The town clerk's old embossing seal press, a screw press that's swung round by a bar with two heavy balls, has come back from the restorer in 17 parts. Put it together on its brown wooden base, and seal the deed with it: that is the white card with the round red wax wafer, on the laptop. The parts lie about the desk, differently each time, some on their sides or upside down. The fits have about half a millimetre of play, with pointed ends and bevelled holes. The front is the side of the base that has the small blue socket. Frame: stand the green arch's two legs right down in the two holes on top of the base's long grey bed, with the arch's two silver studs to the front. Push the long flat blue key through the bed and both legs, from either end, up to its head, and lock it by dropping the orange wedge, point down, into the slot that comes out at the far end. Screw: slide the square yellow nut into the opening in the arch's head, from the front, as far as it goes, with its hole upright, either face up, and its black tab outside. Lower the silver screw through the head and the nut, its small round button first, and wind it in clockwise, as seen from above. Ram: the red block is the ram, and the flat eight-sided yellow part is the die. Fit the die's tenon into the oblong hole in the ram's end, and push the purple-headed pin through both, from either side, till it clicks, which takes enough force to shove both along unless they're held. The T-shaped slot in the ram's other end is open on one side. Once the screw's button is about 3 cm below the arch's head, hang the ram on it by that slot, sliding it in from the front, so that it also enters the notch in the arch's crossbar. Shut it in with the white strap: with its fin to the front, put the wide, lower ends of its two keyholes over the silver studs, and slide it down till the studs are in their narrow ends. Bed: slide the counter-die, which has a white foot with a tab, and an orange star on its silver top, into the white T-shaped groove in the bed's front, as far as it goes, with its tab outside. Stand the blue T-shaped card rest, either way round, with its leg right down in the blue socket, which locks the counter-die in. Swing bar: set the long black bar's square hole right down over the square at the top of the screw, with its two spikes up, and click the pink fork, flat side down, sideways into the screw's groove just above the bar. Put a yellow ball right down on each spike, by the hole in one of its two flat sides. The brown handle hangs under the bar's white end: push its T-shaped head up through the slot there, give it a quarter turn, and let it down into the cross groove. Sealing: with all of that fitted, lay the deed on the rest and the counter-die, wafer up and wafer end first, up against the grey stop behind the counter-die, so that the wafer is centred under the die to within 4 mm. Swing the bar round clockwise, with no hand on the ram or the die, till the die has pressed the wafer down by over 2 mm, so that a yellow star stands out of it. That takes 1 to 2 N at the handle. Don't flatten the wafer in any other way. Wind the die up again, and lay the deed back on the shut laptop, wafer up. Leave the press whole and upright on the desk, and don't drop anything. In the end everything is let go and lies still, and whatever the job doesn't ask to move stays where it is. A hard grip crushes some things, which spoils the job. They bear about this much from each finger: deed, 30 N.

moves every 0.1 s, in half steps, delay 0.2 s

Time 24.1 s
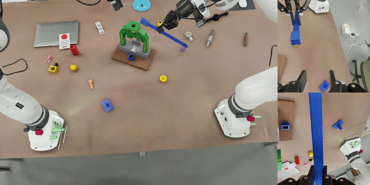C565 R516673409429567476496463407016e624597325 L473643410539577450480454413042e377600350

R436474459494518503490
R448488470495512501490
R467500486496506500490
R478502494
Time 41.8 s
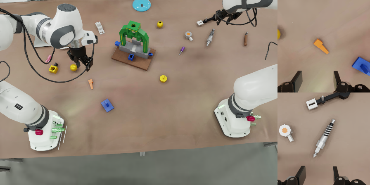C565 R615714458503599512600496506050e624596343 L417722387494598483590498457056e359595316

L503552490499440502500
L502558492499440502500
L503562490499448502500
L502566489499454502500
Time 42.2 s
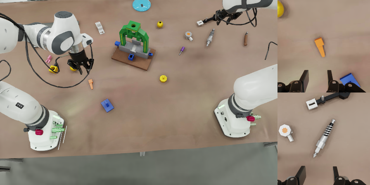C565 R615714458503599512600496506050e624596343 L416730385501598482600499501035e362595318

L503560490499468502500
L506552494499480502500
L505534496500488500500
L504520498
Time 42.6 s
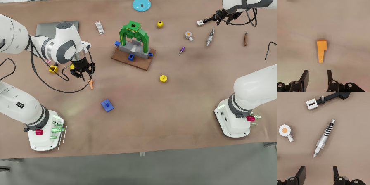C565 R615714458503599512600496506050e624596343 L417744383506598481594501535035e367595327

L501508498
hold
hold
hold
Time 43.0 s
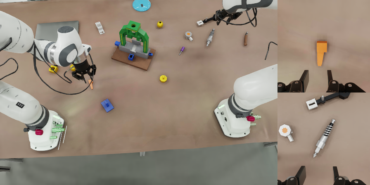C565 R615714458503599512600496506050e624596343 L417748382506598481592502539035e369595331

hold
L501508498
L500514496
L501532494
L502542492
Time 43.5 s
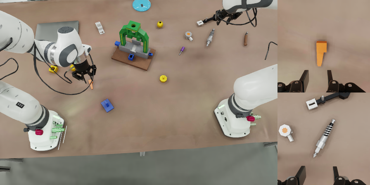C565 R615714458503599512600496506050e624596343 L417749382506598482592501539035e370595333

L502548492
L504544493
L504536493
L506532494
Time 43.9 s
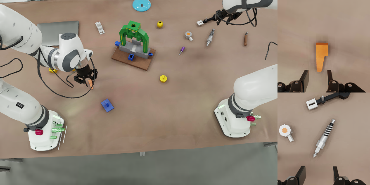C565 R615714458503599512600496506050e624596343 L417758380506598481592501539035e374597340

L504522498
L503514499
L502506501500502500465
L502502501500502500465
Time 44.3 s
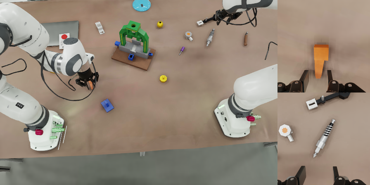C565 R615714458503599512600496506050e624596343 L418763379506598482592501539035e378600347

L502500501500500500469
L500500500500500500478
L500500500500500500487
L500500500500500500487
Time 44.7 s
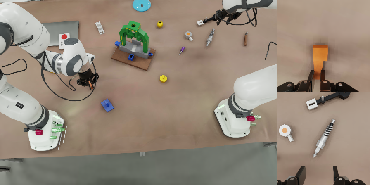C565 R615714458503599512600496506050e624596343 L418764379506598482592501538013e378600347

R490498497497504501500 L500494500500500500487
R478496494494510499500 L500486500
R450490487482524494480 L503468499
R431486483474534492480 L503456499
R408480479468542491483 L515440502503506499490
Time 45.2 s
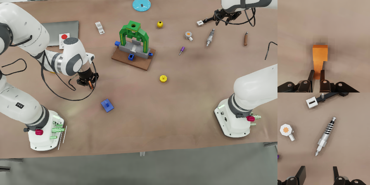C565 R613713457503599511600497502050e624596343 L418763379506598482592501538013e378600347

R399478474465550489493 L529430503504510500490
R390476467460554489500 L555418504508516498490
R388474466460554489500 L573414510510520499490
R393474461462554490500 L587414509511522497490
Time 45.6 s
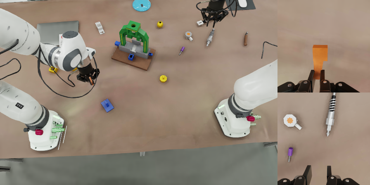C565 R592710450509598483594486468030e618597355 L424750380507599484595499532013e372596333

R391474456462554490500 L593414507511526497490
R389474452462554490500 L597412500514526496490
R392476452462554490500 L596412498513526498490
R392474447462554490500 L597414491513526498490
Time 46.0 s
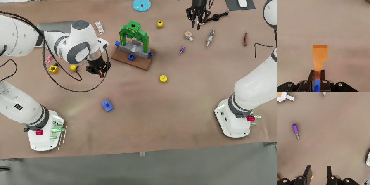C565 R572705442504590457575469442030e612602368 L440733382508599491598494517013e369595324

R392474443462554490500 L598416490513526498490
R394474439462554490500 L598418482514524496490
R395476437462554490500 L596420477511524497490
R398478432462554490500 L586434478510522499490
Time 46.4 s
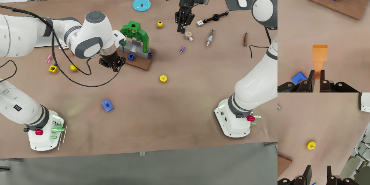C565 R546700429485572432540442429030e608606377 L465712380510599501599490493013e369595321

R400478429462554490500 L580448481510520499490
R403478424464556491500 L560478488508514498490
R404478422465556489500 L542494492505508499490
R410484423468550491500 L519508499
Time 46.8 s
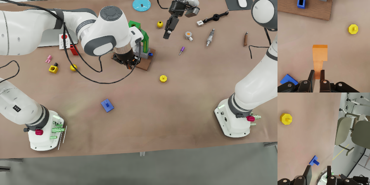C565 R524695415460553425507420440030e607605374 L483700375514599507596488476012e372595322

R416488426472544493500 L511512502
R434498442481532493500 L501508503
R449502452489522496500
R468502472492510498500
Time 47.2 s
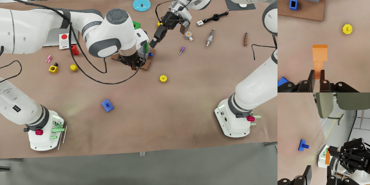C565 R506691399438540432484409461030e608601363 L487701374514599508596488473012e374595325

R482504483
R495504497
R496500500
hold
